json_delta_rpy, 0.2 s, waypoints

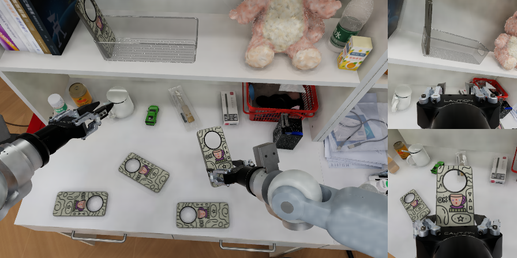R 467 -67 173, 46 44 -77, 44 -87 -23, 80. L 508 218 385, 83 -39 -40, -25 -90 36, 43. Camera 170 -18 922, 48 4 -88, 8 -100 0

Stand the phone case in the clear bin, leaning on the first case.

{"right": {"position": {"x": 2.3, "y": 31.3, "z": 23.0}, "rotation": {"roll": 3.3, "pitch": -3.0, "yaw": 2.8}, "grip": 0.67}, "left": {"position": {"x": -8.4, "y": -10.0, "z": -13.6}, "rotation": {"roll": -4.4, "pitch": 1.9, "yaw": -1.6}}}
